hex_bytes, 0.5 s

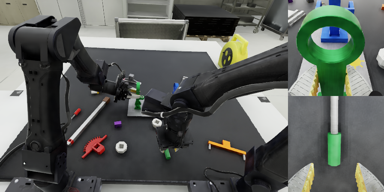R 103 469 273, 0 100 4, 99 0 13, 39. L -14 432 511, 96 28 1, 1 -1 -100, 22. Camera 522, 2 65 76, 100 -4 0

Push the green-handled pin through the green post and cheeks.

7FD8148EF87B7CE8058D7800800800800800800FFF
